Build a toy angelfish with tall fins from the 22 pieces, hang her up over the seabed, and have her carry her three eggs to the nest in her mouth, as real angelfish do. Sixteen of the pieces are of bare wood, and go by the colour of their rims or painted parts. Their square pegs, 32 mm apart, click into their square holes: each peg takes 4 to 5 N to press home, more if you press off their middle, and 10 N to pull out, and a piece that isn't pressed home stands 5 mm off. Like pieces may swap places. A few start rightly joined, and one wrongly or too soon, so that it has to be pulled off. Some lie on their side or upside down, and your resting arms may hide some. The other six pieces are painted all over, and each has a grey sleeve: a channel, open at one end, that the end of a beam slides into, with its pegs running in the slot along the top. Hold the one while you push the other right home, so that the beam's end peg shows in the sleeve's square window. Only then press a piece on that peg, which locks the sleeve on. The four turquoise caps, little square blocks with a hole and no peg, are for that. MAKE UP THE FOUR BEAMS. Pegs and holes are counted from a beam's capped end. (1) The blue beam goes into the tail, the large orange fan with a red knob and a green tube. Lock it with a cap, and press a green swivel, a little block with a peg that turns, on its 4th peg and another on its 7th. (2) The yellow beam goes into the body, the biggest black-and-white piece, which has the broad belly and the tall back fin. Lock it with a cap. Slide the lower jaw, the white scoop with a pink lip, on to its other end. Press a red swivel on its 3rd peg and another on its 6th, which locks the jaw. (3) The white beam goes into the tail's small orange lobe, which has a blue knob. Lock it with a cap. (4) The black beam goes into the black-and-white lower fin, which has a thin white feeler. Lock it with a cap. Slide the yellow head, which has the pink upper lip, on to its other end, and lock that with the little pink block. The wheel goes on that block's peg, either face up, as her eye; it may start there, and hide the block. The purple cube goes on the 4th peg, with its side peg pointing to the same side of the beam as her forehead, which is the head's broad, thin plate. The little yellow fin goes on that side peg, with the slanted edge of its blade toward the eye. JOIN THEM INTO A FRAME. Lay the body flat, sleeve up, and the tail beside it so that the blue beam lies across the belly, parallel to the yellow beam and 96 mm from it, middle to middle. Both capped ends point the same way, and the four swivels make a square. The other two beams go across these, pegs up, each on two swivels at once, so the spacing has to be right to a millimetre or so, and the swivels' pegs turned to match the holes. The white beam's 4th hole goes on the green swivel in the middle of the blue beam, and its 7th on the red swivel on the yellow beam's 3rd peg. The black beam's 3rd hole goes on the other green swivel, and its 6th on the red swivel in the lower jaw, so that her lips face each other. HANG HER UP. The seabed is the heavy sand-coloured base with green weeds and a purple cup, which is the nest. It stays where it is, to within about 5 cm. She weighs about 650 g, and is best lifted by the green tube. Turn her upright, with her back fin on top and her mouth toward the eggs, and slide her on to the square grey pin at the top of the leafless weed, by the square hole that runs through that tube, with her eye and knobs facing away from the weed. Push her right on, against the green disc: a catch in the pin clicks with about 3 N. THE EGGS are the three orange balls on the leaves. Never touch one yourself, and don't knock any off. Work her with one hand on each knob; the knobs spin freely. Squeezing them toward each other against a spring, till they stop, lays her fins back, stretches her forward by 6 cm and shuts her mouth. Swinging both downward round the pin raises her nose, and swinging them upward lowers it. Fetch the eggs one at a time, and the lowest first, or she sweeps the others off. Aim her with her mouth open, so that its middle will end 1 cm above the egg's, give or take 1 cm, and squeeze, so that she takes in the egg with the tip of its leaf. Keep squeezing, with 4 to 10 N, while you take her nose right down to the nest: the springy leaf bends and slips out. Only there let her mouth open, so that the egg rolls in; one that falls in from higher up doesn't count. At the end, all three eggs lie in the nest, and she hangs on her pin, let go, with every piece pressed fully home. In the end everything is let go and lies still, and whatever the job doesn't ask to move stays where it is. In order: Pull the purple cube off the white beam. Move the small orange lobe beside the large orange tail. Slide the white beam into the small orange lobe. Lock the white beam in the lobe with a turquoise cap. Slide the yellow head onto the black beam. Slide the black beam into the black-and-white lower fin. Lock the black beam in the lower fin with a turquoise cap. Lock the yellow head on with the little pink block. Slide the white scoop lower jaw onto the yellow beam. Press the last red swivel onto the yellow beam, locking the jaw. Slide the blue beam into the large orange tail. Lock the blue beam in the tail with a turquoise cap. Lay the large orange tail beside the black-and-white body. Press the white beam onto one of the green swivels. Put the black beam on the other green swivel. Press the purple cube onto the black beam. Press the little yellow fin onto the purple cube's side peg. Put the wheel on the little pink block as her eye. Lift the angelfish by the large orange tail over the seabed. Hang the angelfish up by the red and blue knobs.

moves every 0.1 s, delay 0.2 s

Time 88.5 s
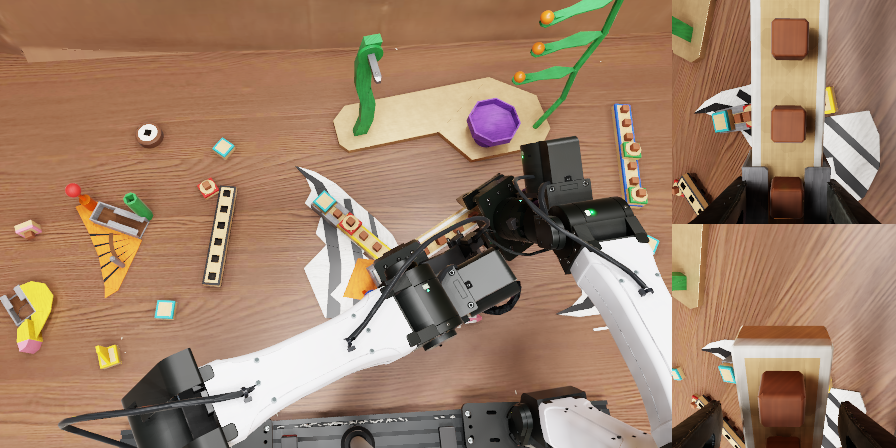C570 R544681323467586539547551428057 L520679303499583556550549429038

R510503502500503495500
R510504502500503495500
R510503502500503495500
R511503503500503495500
R511503503500503495500
R511503503501503495500
R511503504501503495500
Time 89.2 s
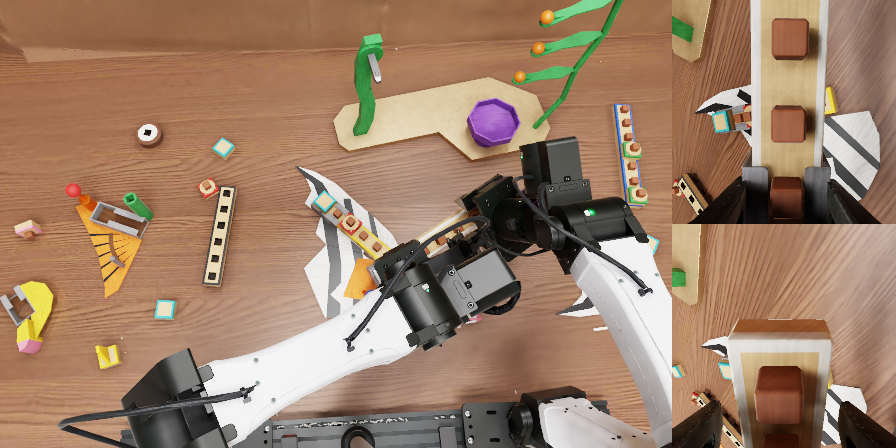C570 R544681322466586538547551428057 L520679303499583556550549429038

R511503504501503495500
R511503503501503495500
R511503503501503495500
R511503504501503495500
R511503504501503495500
R511503504501503495500
R511503503501503495500
R511503503501503495500
R510503503500502496500
R510502503500502496500
R510502503501503496500
R511502503501503495500
R511501503501503495500
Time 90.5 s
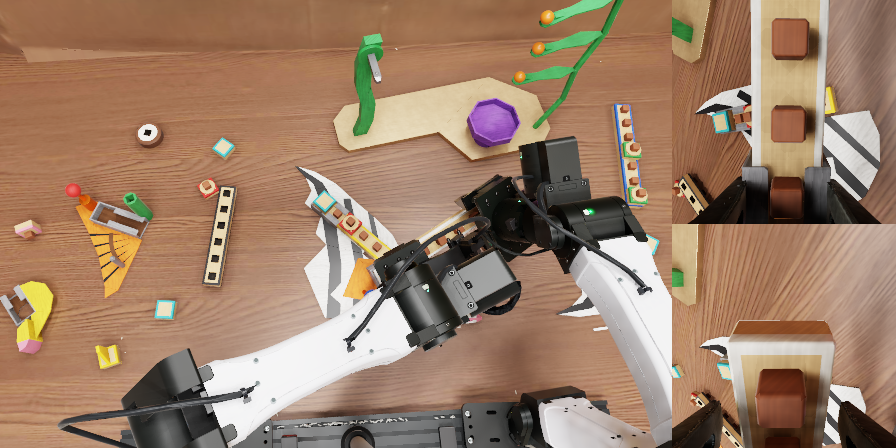C570 R544682322466586538547550427057 L520679303499583556550549429038

R510501503501502496500
R510501503501502496500
R510501503501503496500
R511501503501503495500
R511501503501503495500
R510501504501502496500
R510501503501502496500
R510501503501503496500
R511501503501503495500
R511502503501503495500
R513492499501503496500
R515483494501502496500
R516473493503502496500
R516460498508502496500
R514465503509501497500
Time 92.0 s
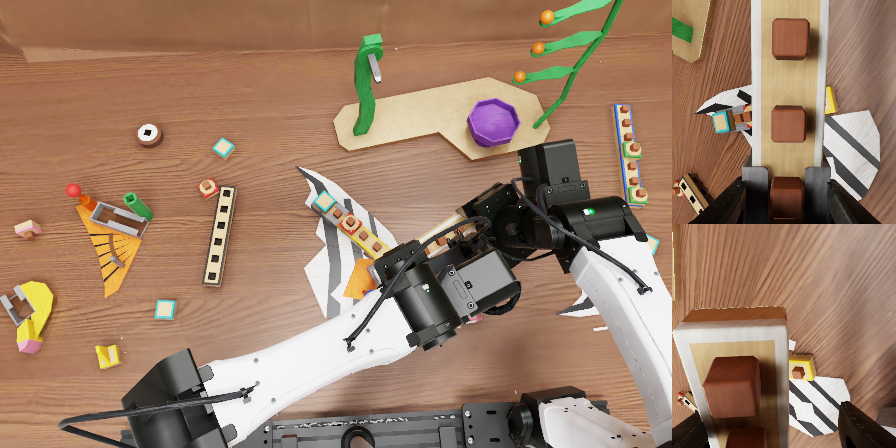C570 R546681317468589532548544424057 L520679302500583556549549428038

R512475508509501497500
R510484508507501497500
R509486507506501497500
R509486507506501497500
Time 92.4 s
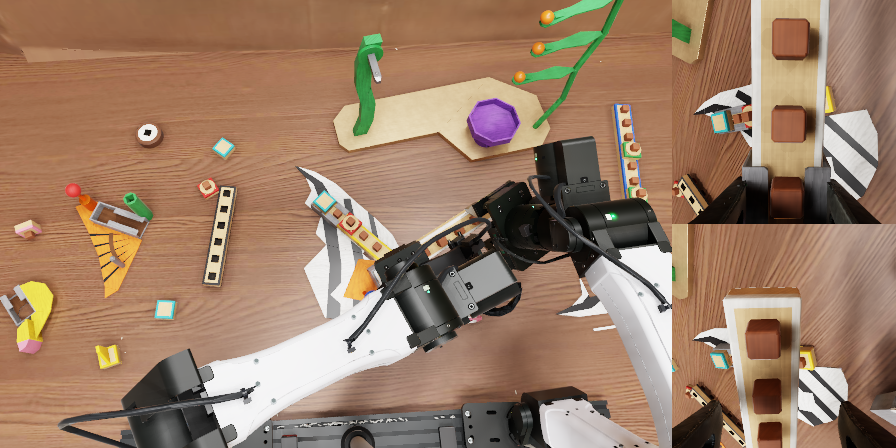C570 R547676317468588534548546425057 L520679302500583556549549428038

R509486507506501497500
R509486507506501497500
R509486507506502497500
R508489506505501497500
R507493503503501497500
R506495503502501497500
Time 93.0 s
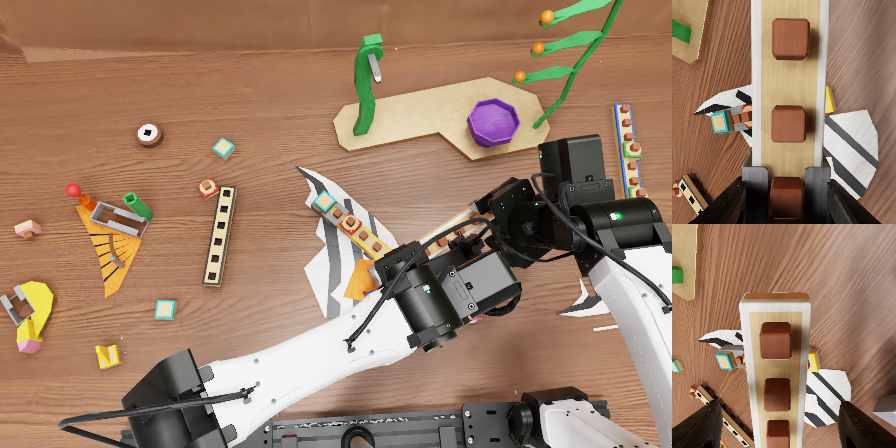C570 R547674318468587537548549427057 L520679302500583556549549428038

R506496503502501498500
R505496503502501498500
R505496503502501498500
R505496503502501498500
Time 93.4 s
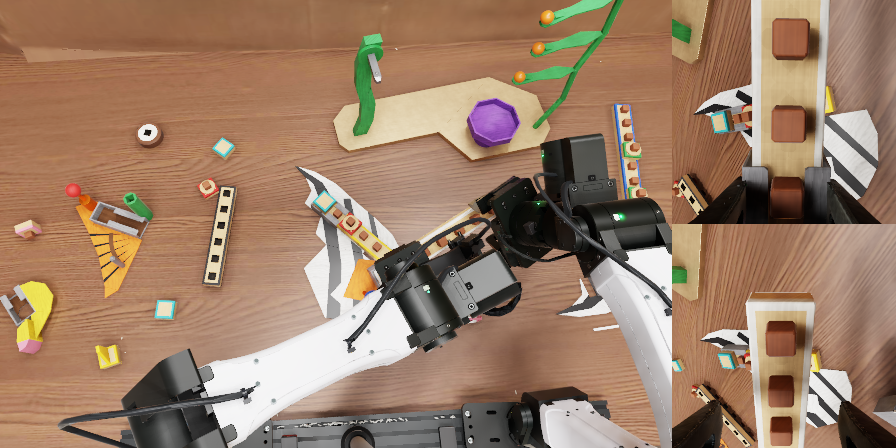C570 R547674318468587537548549427057 L520679303499583556549549428038

R505496503502502498500
R505496503502502497500
R505496503502502497500
R505496503502502498500
R505496503502502498500
R505496503502501498500
R505496503502501498500
R505496503502501498500
R513496497503497493500
R521497492505492487500
R526497488507487483500
R529498487507485481500
R530502485505484480500 L489491499498504499490
R529506484504483480500 L478481498496508498490
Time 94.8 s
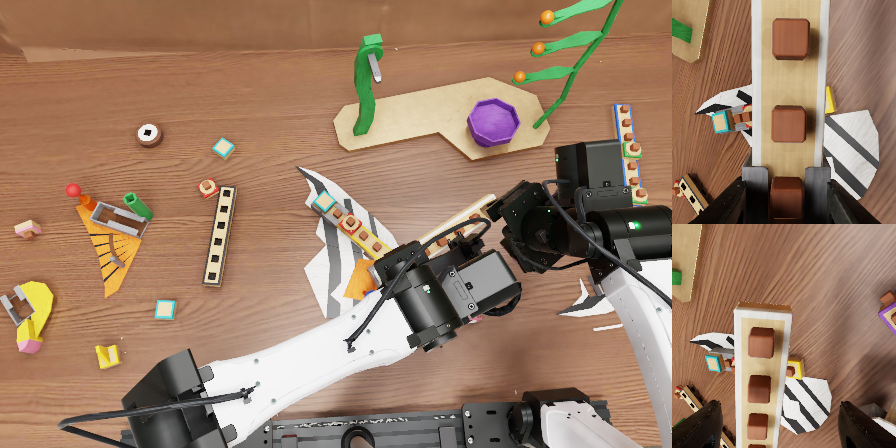C570 R555672314476588540562546436057 L520678303500583556549549428038

R521507487502487485500 L480483497495508498490
R518510487501488486500 L472494490493510500490
R518513486499489487500 L467510482489513503490
R520514484499489486500 L460515477487516504490
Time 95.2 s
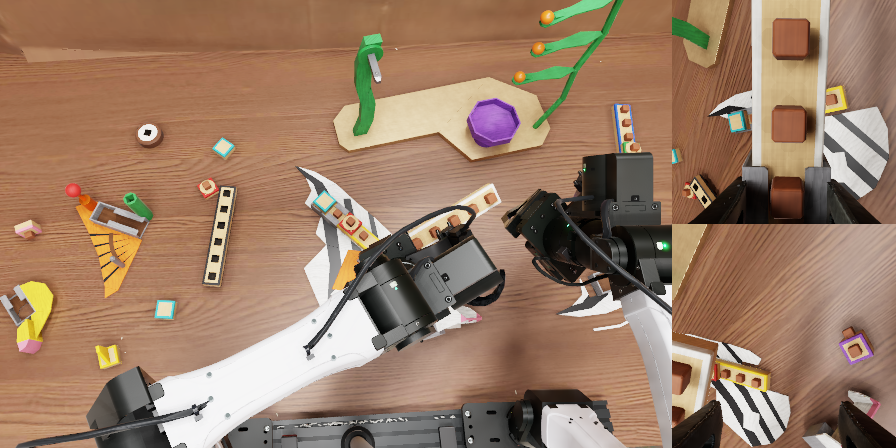C570 R560670312481588543574541447057 L515670303507582557549547427038

R515513487499492489500 L473511482490513503490
R515512487499492489500 L474511480490514502490
R517513486499492488500 L470516478488515503490
R520514484499491487500 L461517475487517503490
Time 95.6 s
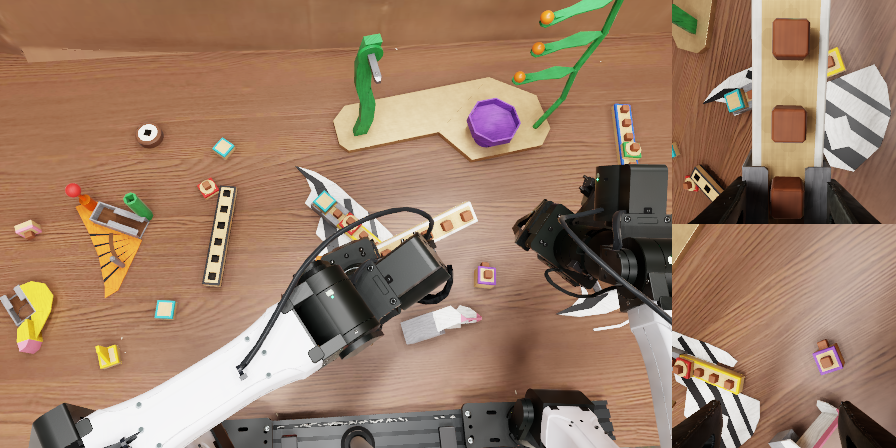C570 R565670309486588544582535456057 L504670298511585551542542419038

R515513487498492490500 L475513479489515502490
R515514487498492490500 L477514478489516501490
R515516486498491489500 L473518477487517502490
R518516484498490487500 L464519473486518502490
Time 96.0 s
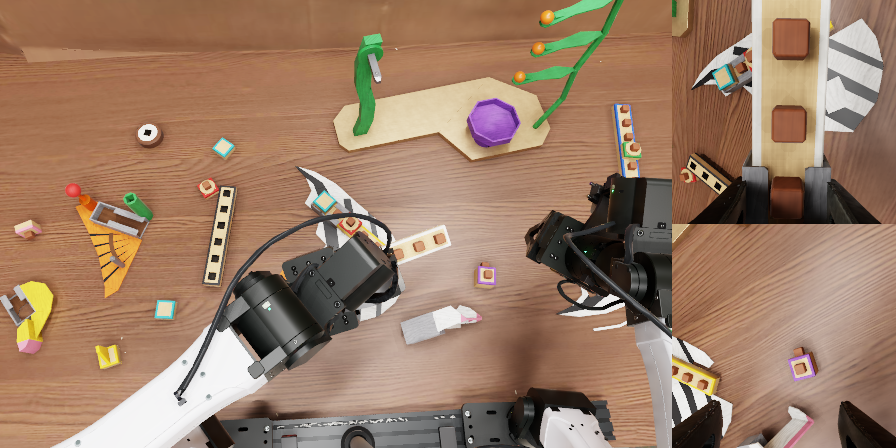C570 R569671307491588546589528463057 L493670294515588544533537413038

R513514488498492490500 L479514478489516500490
R513516489498492490500 L483521478489517499490
R513520489498491489500 L481531477487518500490
R515521489499490488500 L474537475485519500490
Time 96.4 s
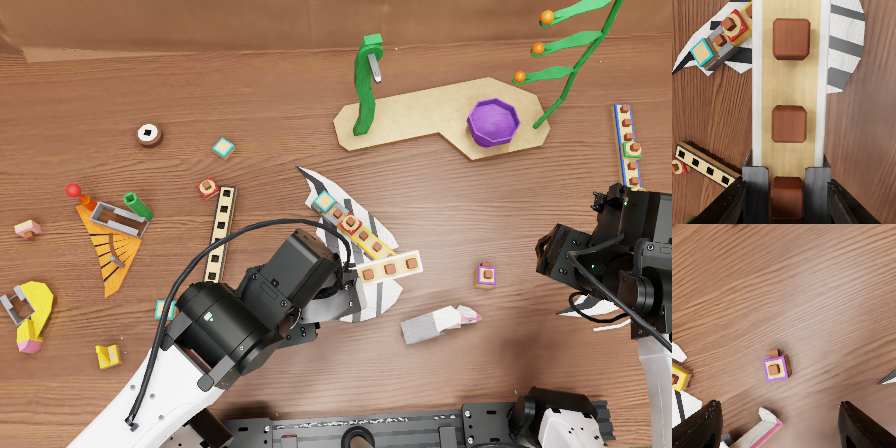C570 R573672304495588547594520471057 L482672289518592536524531408038

R511517492499492490500 L485527478488517499490
R507520494499492490500 L495533481488518498490
R505524497499492489500 L500541483488519497490
R504528496499491488500 L499550484486519497490
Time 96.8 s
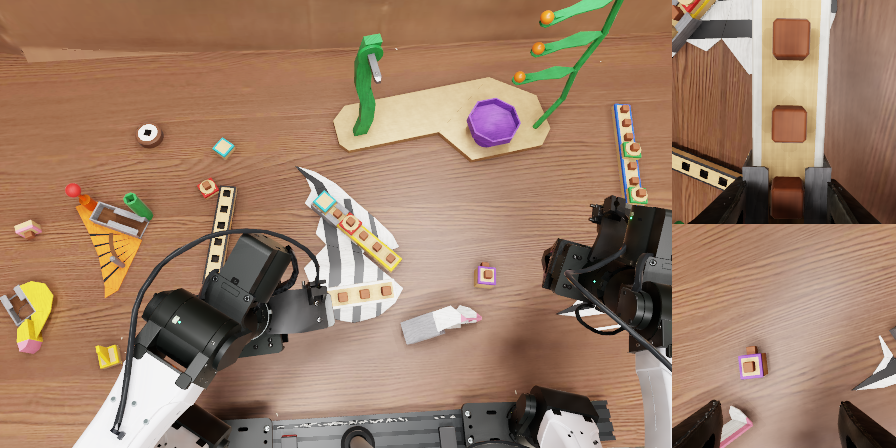C570 R577675302500587550597512480057 L474679285519595526514524404038

R503524496498493491500 L501539486488516497490
R502518495497496494500 L505540487487516497490
R502513497498498496500 L507544488487516496490
R501511497498499498500 L506551487485517496490
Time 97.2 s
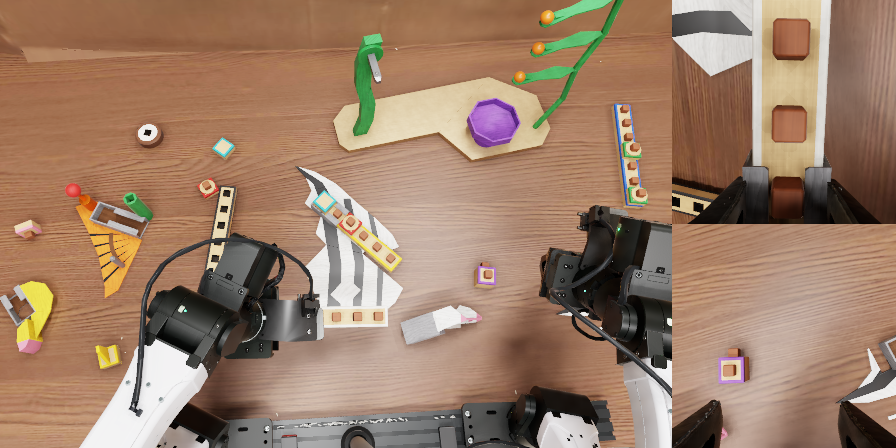C570 R578680302504586551599504487057 L471691284521596517502517401038

R500511497498499498500 L505550484485517496490
R500511497 L505544484486516495490
R500511497 L505538484487514495490
R500512497 L505526484490510495490
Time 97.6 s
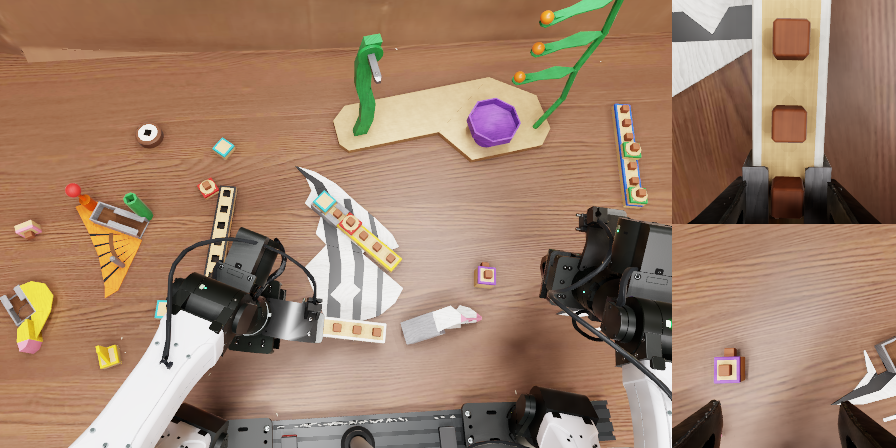C570 R578680302504586552599503487057 L471705284522597505489508401038

R500512497 L505522484492507495490
R500512497 L505521485493505495490
R500511497 L505523485492503495490
R500511497 L504522484491503496490
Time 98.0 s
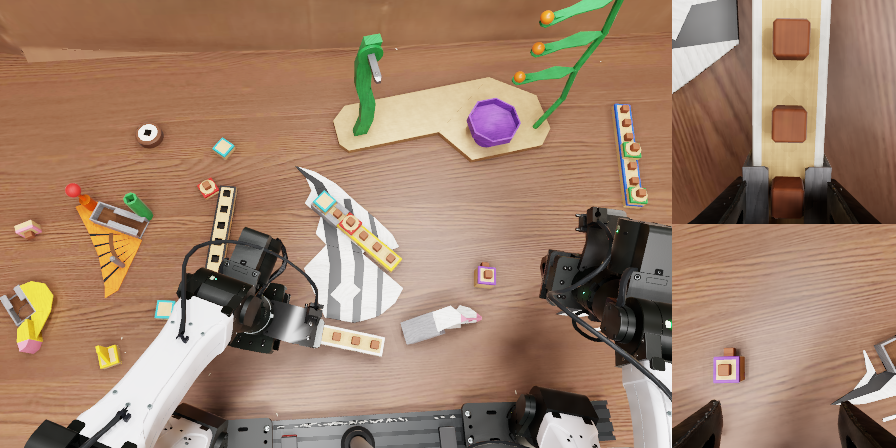C570 R578680302504586552599502487057 L472710284523597502482506402038

R500508498 L504519484492502496490
R500507498 L503518484492502496490
R500507498 L503517483492502496490
R500507499 L503518483492502496490
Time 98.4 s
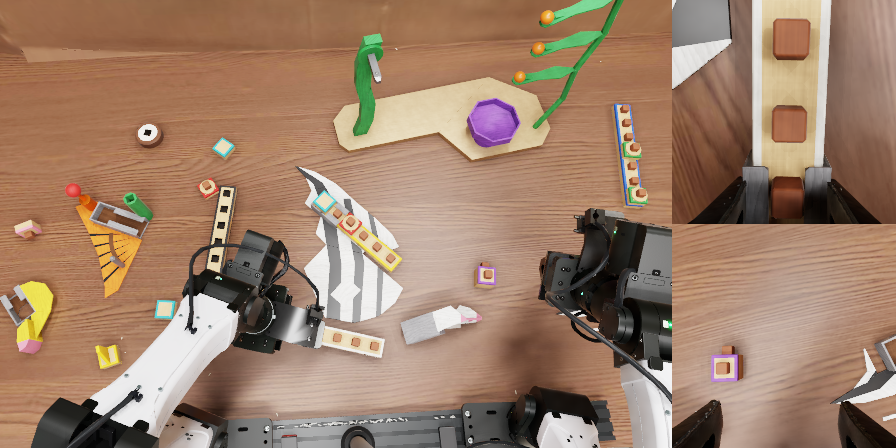C570 R578681301505586551599502488057 L472714284523597501482506402038

R500507498 L503518483492502496490
R500507498 L503515483492502496490
R500507498 L503512483492502496490
R500507499 L503510484493502496490
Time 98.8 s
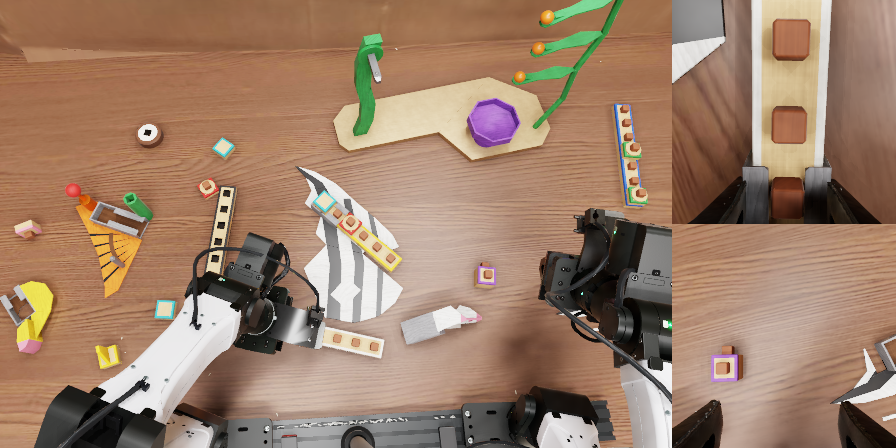C570 R578681301505586551599502488057 L472717284523597501482505402038

R500507499 L503510484493502496490
R500505499 L503510483493502496490
R500505499 L503509483493502496490
R500505499 L503509484493502496490
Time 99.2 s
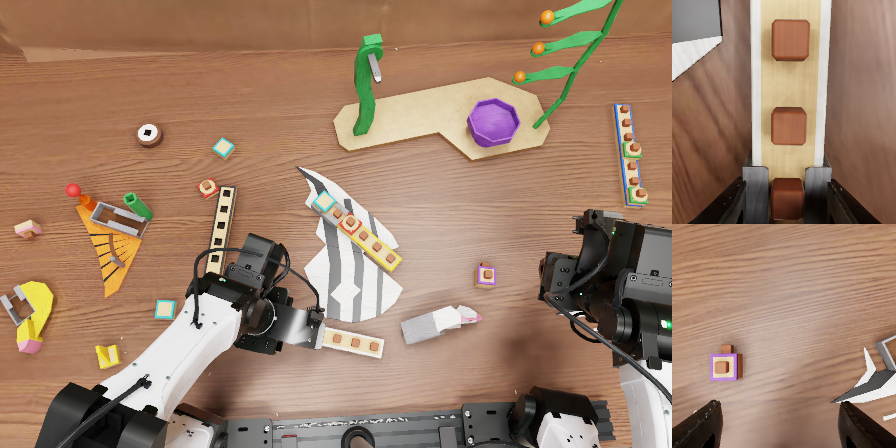C570 R578681301505586551599502488057 L472717284523597501482505402038

R500505499 L503509484493502496490
R500504499 L503509484493502496490
R500504499 L503509484493502496490
R500503499 L503509484493502496490
R500503500 L503509484493502496490
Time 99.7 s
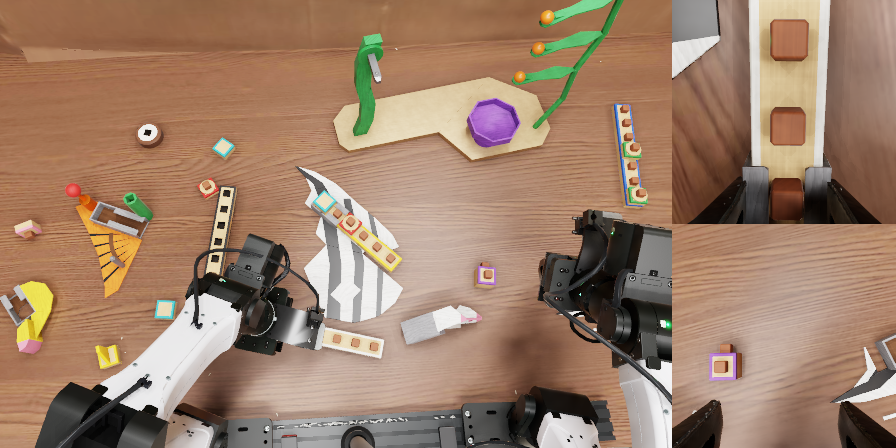C570 R578682301505586550599501488057 L472717284523597501482505402038

R500503500 L503507487494502496490
L503504492496501497490
L502503494497501498490
L501503494497500499490
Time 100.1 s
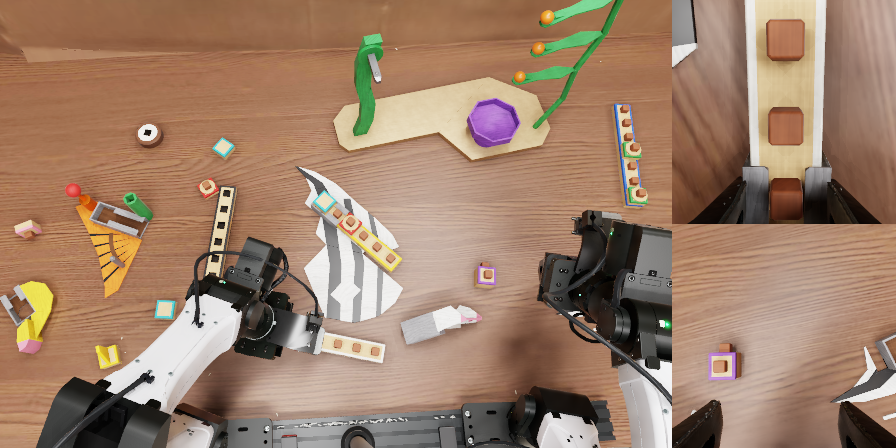C570 R578682301505586550599501488057 L472719282526596497481502402038

L501502495
L500502495
L501502495
L500502495
L500502495
L500502495
L500502495
L500502495
L500502496
L500502496
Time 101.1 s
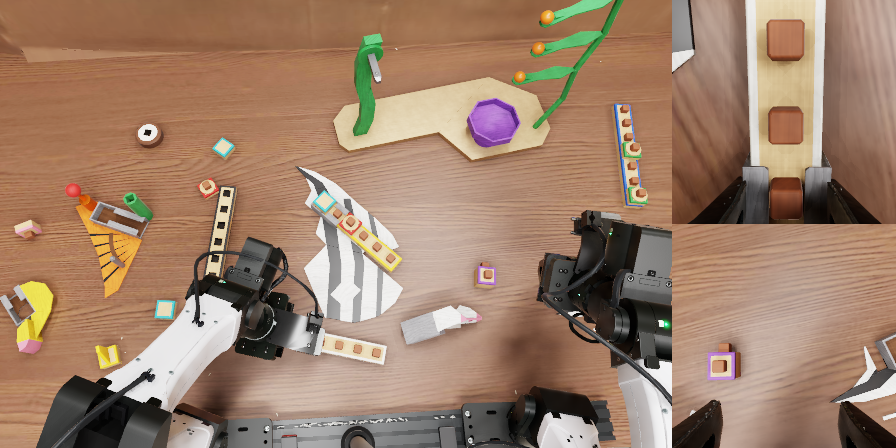C570 R578683301505586550599501488057 L473719281527596496481501402038

L500502497
L500502496
L500502496
L500502496
L500502496
L500502496
L500502497
L500502497
L500502497
L500502497499501500527
L500502497499500500527
L500502497499500500522
L501498503
L501497505
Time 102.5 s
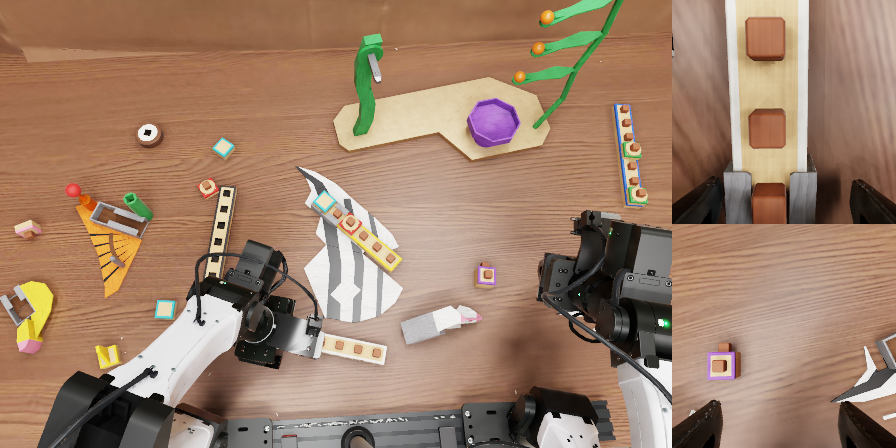C570 R578683301505587550599501488057 L473720279527596493481498402063

L500497505
L500497505
L500497505
L500497505
L500497505
L500497505
L500497505
L500497505
L501497505
L501497505
L500497505
L500497505
L501497505
L501497505
L501487505
L500477505
L502468508503500500500
L502466510504500500500
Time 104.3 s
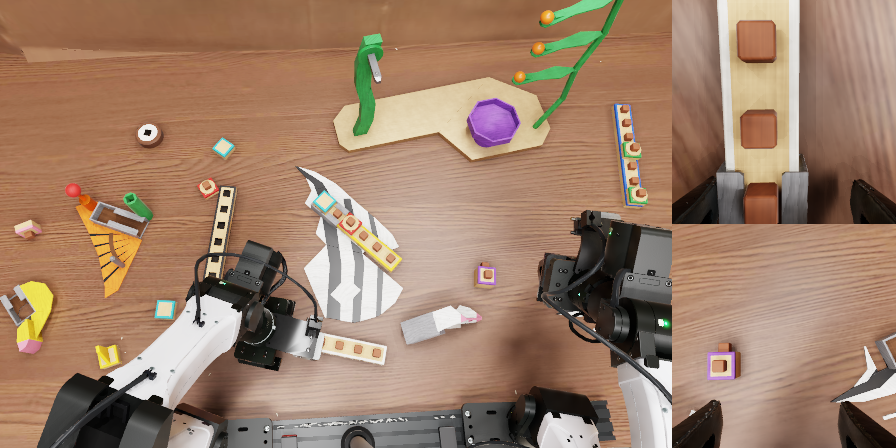C570 R578683301505587550599501488057 L473716278527596492480497402063

L502477509504500500500
L502488508504500500500
L501495505
L500496504
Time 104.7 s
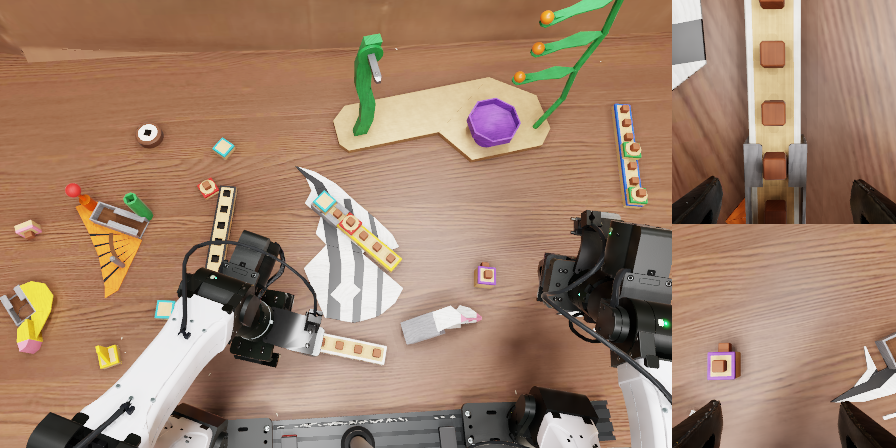C570 R578683301505587550599501488057 L473710280528596494480499402063

L500496503
L500496503
L500496504
L500496504
L500497504
L500497504
L500497503
L500496504
L500496504
L498484512501495500493
L495472520501490500493
L492472535503486500500
L490480543503485500500
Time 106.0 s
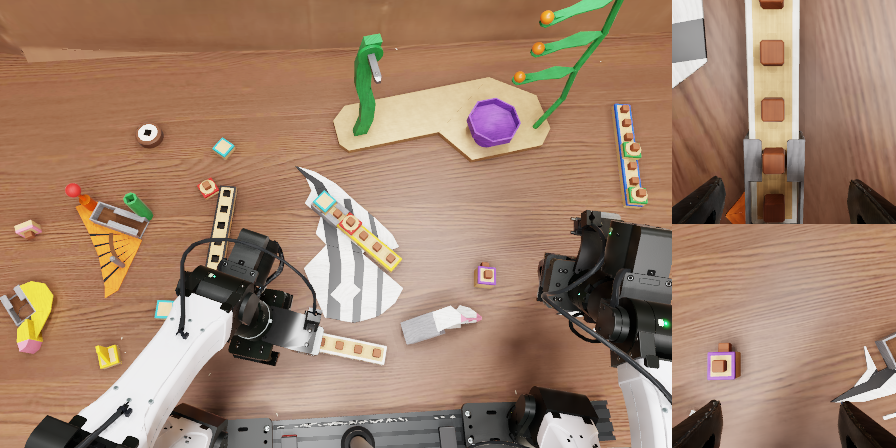C570 R578683301505587550599501488057 L472705283528596495486499401057

L488488542500485501500
L487495540498485501500
L487497542499485501500
L486499543499484501500
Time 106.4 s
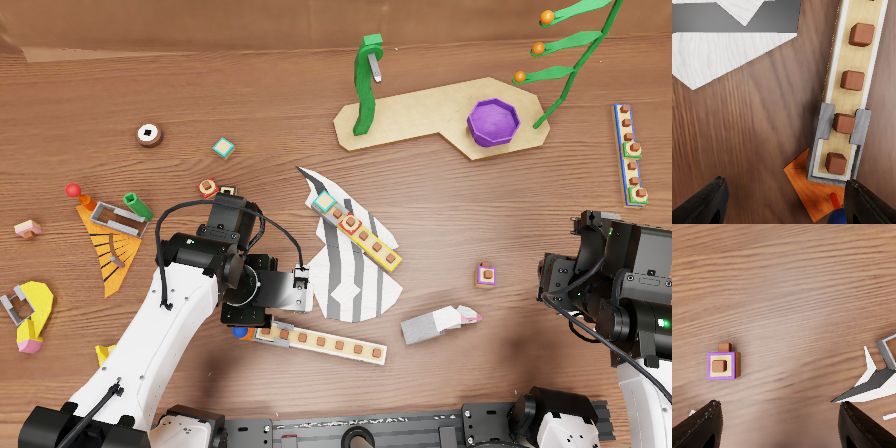C570 R578683301505587550599501488057 L468701295528596501500501400057

L486499544499484501500
L486499545500484501500
L485499546500484501500
L485500546500484501500
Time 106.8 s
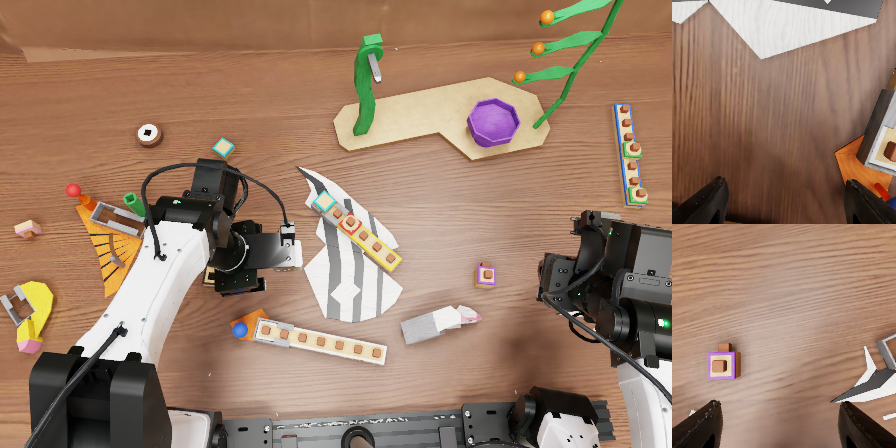C570 R578683301505587550599501488057 L464700308528596503516499401057

L484501546500484501500
L485501546500484501500
L484501546500483501500
L484502546499483501500
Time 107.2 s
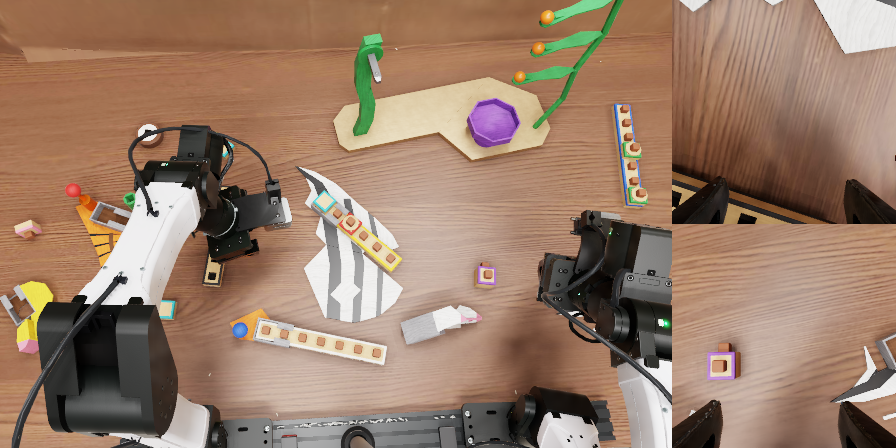C570 R578683301505587550599501488057 L459700323528596508531499405057

L483502544499483501500
L483503544498483502500
L483503542498482502500
L483504543498482501500
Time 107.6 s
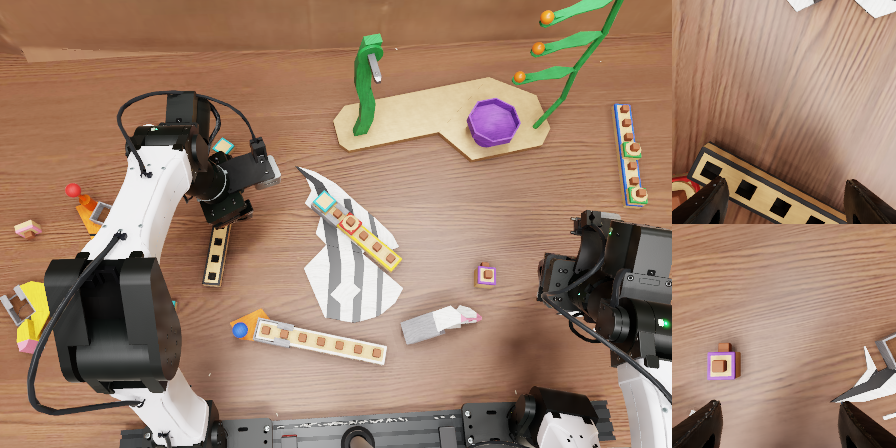C570 R578683301505587550599501488057 L454699338526596514545501411057

L483504542498482501500
L482505543498482501500
L482505543498482501500
L482506542498482501500
